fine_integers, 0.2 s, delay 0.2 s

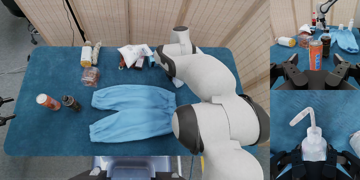R 650 -266 28, -28 -15 -95, 46 -89 0, 47. L 397 566 172, 43 -87 -24, -90 -44 0, 78. Camera 229 -20 847, 37 0 -93, 2 -100 0
64997,-26577,2796,29384,7194,-4770,4687,39685,56612,17197,17475,-10928,13710,7803

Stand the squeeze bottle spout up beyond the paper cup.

64552,-27175,5640,29361,7037,-4695,714,39692,56611,17193,17477,-10921,13705,7817
